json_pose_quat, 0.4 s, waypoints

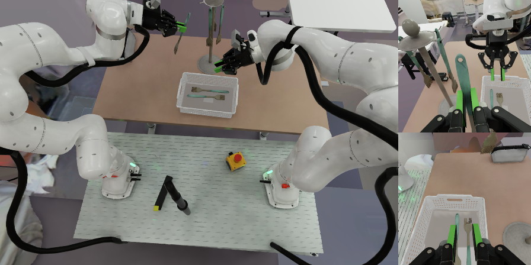R 414 -54 209, 0 84 -54, 100 -1 0, 28. L 485 104 352, 18 -90 -39, -98 -20 0, 13. Camera -258 -5 980, 40 2 -91, 6 -100 0
{"right": {"position": [0.414, -0.054, 0.209], "rotation": [0.339, -0.622, -0.618, -0.340], "gripper": 0.028}, "left": {"position": [0.485, 0.104, 0.352], "rotation": [0.352, 0.644, -0.528, 0.428], "gripper": 0.013}}

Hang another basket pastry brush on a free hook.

{"right": {"position": [0.402, -0.046, 0.167], "rotation": [0.192, -0.686, -0.675, -0.192], "gripper": 0.026}, "left": {"position": [0.563, 0.115, 0.360], "rotation": [0.282, 0.712, -0.493, 0.412], "gripper": 0.000}}
